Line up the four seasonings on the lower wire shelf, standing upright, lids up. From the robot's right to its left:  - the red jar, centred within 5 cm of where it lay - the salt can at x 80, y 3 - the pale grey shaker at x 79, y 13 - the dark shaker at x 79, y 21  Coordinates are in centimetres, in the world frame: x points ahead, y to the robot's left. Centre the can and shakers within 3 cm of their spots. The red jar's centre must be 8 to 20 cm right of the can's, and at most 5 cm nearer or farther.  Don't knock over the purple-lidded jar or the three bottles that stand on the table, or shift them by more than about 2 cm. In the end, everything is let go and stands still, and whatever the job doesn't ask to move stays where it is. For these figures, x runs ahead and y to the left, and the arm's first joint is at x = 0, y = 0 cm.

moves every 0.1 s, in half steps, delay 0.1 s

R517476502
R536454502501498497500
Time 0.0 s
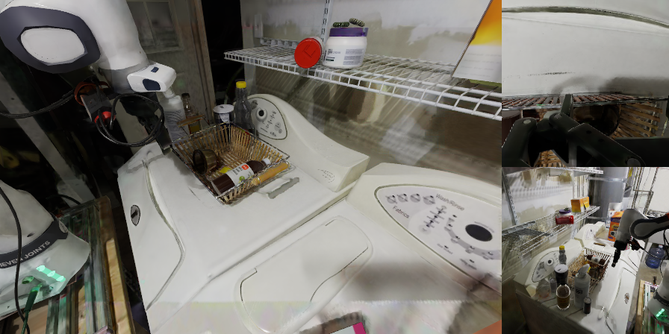C538 R435575368497597523437481575088e340476294

R569422507503496494500
R592400507502494492500
R607390505503492489500
R616388505502490487500
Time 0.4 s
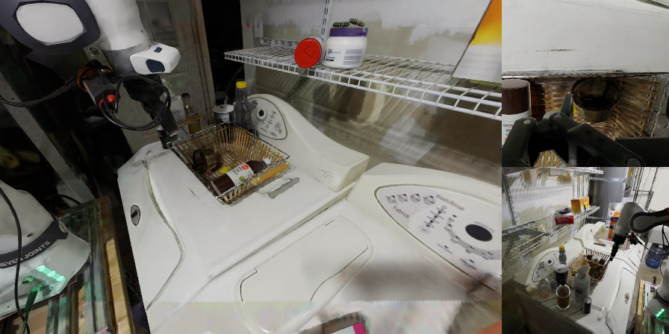C538 R447562370504596527434482573088e342475295

R621392506502488487500
R622394508501486486500
R625398508502484483500
R625398513503484482500
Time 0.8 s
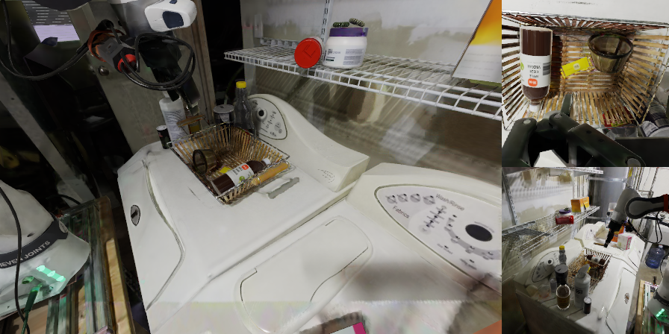C538 R461548371511595531430486570088e348473298

R628400514504482479500
R630402517505482476500
R634404520507482473500
R638404527511480471500
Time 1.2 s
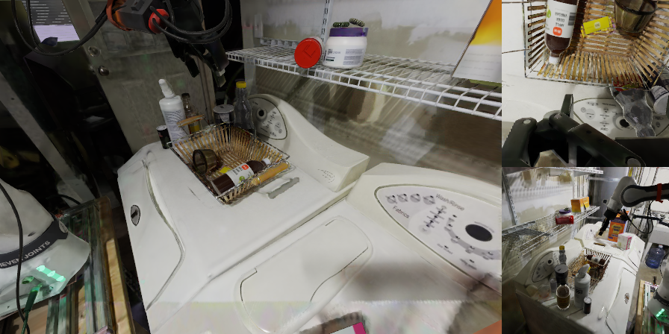C538 R478534372520592534423493564088e356471302

R642408529511480468500
R645410531513478467500
R635422530511480468500
R624432530511482468500
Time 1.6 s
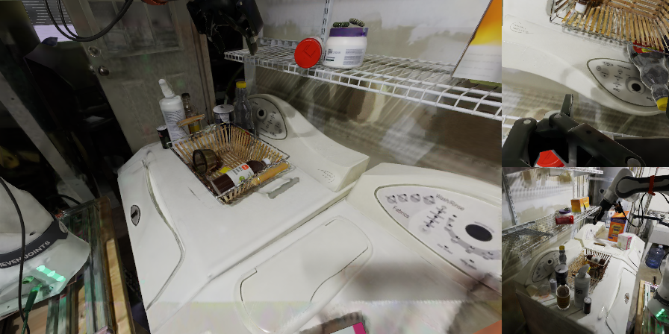C538 R497521376531585543417501556088e364470306

R616442528511484471500
R585458523508488477500
R583462524508486477500
R587464526508486474500
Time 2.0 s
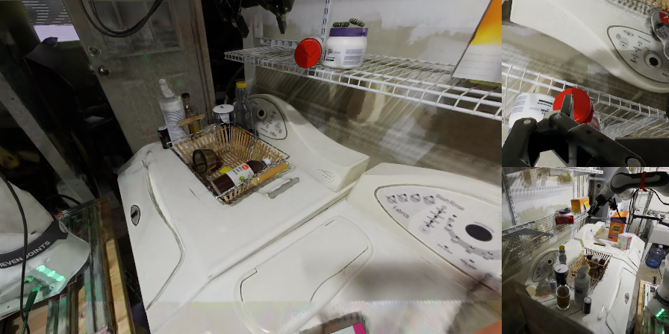C538 R511514379538578550414510550088e372469311

R589464527508486474500
R582470522508488477500
R571482523504492484500
R562490524504494486500
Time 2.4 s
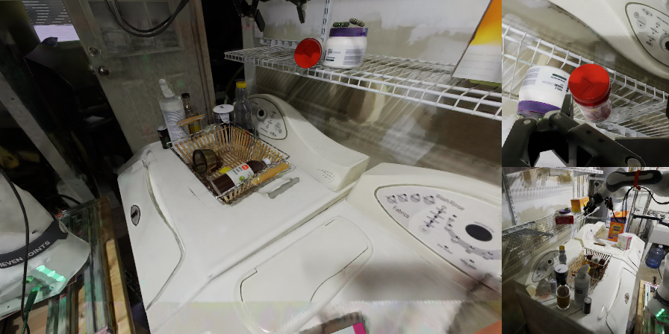C538 R520512382542572555413515546088e377470315

R553494525501496490500
R547496521501496490500
R541496518501498490500
R539494515502498492500
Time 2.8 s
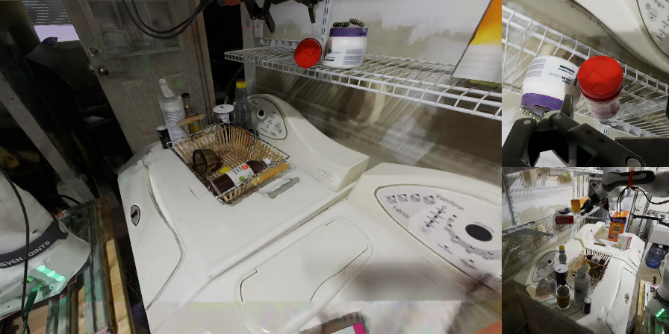C538 R524513384543571556412517545088e380470319

R535492512500498493500
R533492513500498493500
R533492513500498493500
R528492512501498495500
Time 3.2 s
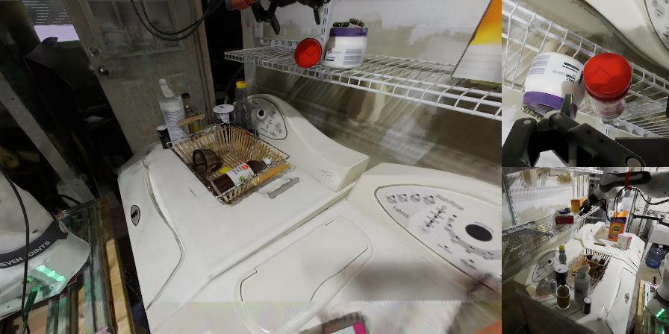C538 R527514386543570556412518545088e383471321

R523490508501498495500
R519488505
R515488503
R514488504
